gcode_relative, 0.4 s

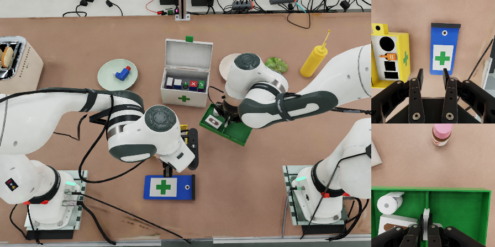R 223 -171 156, -3 1 -100, -50 -87 1, 9. L 36 59 210, 0 0 -100, -100 1 0, 40. Camera -231 7 1070, 44 -1 -90, -3 -100 0

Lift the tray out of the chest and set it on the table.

T1 G91 G1 X0.6 Y0.2 Z-42.3 A0.1 B0.2 C-0.2 S0.1
T2 G91 G1 X0.0 Y0.0 Z0.0 A0.0 B0.0 C0.0 S39.6
